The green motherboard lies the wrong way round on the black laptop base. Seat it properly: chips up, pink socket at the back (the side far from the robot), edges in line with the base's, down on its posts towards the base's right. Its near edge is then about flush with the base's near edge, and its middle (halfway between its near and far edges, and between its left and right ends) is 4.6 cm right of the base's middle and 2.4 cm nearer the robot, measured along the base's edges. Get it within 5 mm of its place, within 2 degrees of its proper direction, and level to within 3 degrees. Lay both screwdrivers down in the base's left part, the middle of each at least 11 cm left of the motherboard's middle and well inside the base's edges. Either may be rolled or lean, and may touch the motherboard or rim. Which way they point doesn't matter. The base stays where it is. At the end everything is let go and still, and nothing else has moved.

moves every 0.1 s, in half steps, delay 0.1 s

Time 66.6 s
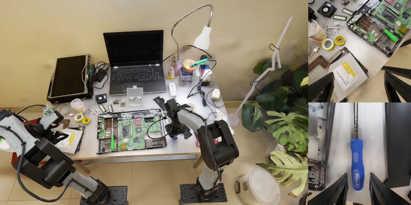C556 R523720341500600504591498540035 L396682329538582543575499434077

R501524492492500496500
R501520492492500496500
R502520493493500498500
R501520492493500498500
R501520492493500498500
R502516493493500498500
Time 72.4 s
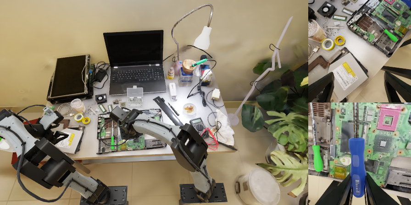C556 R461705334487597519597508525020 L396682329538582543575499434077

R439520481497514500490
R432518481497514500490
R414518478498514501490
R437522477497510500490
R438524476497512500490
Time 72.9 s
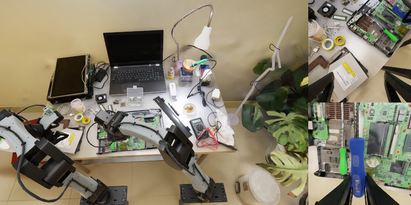C556 R447705331485597520597511520020 L396682329538582543575499434077

R432524479498516501490
R417524479500518503490
R440528475497514500490
R456546479499510496490
R468556487499508493490
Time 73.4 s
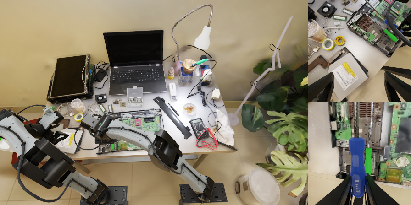C556 R435706329483596520598514514020 L396682329538582543575499434077

R473564489499506490490
R477564485498506488490
R481556484499504490490
R483546486501504492490
R486538486500502494490
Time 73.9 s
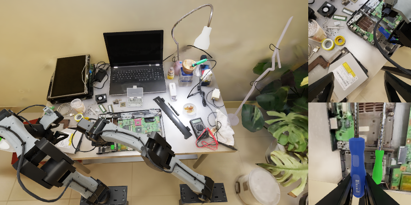C556 R430713328486597521599512511020 L396682329538582543575499434077

R490538488500502494490
R494542490500502494490
R494546490500502494490
R495552488499502493490
R501552486498502491490
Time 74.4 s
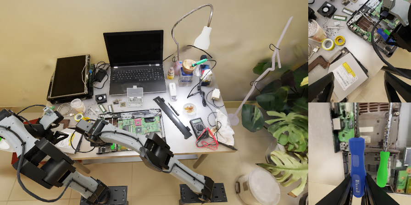C556 R429714329485596522599513510020 L396682329538582543575499434077

R503550485498500491490
R503546485498500491490
R507546484497500490490
R507544484497500490490
R507544484497500490490
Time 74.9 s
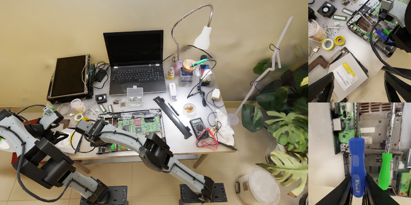C556 R428715329485596522599513510020 L396682329538582543575499434077

R506540485498500491490
R504528489499502493490
R502512496
hold
R500496503
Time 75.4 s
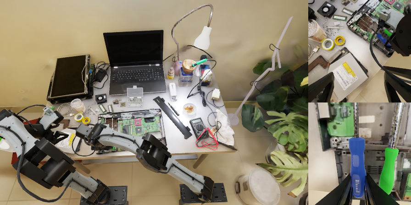C556 R429721326489597520599509510020 L396682329538582543575499434077

R500496503
R500496503
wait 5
R498496501
R498498501500498500514
R498498501501500502514
R497498503500500503512
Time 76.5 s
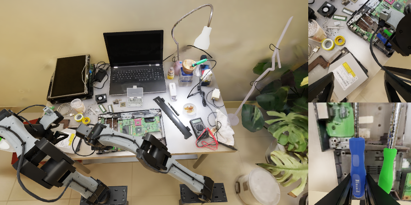C556 R429721327490597521599508509033 L396682329538582543575499434077

hold
hold
hold
R497482500501498504500
R494466500502498506500
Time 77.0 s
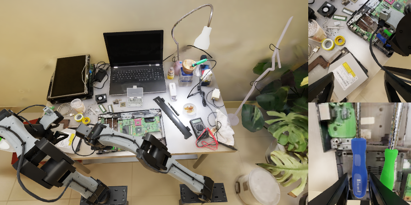C556 R429720327489597521599509509033 L396682329538582543575499434077

R493444501503500510500
R490420503506500516500
R488400505507500520500
R488380505509500524500
R513358518521502522536
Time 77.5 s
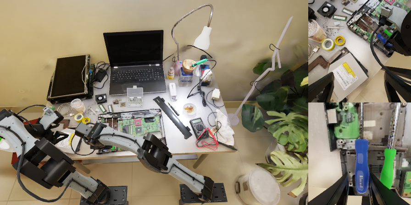C556 R428714327485596523599514510033 L396682329538582543575499434077

R539346530534504519536
R537382526527504511517
R525422518519502505500
R515468508510500499500
R514488504
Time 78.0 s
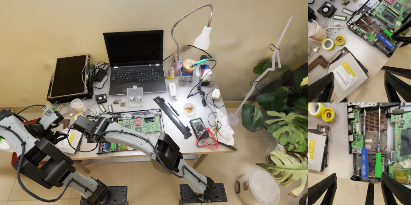C556 R431696331477591535597521510069 L396682329538582543575499434077

R513488503
R511488501
R508486501
R507484499
R506484498
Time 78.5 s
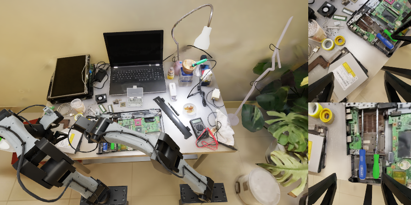C556 R432696331479591536598519511069 L396682329538582543575499434077

R504486499
R502490499
hold
hold
hold
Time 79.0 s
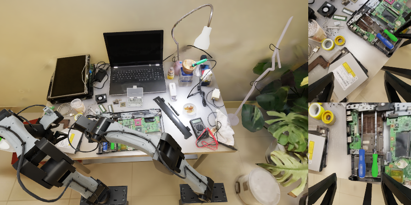C556 R432694331478590537597520511069 L396682329538582543575499434077

hold
hold
hold
hold
hold
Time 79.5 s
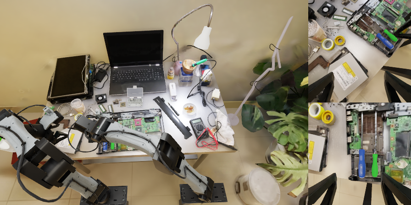C556 R432694331478590537597520511069 L396682329538582543575499434077

hold
hold
hold
hold
hold
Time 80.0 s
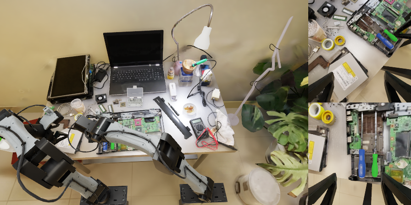C556 R432694331478590537597520511069 L396682329538582543575499434077

hold
hold
hold
hold
hold
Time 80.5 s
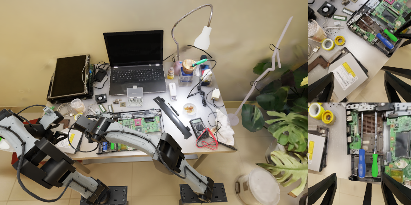C556 R432694331478590537597520511069 L396682329538582543575499434077

done
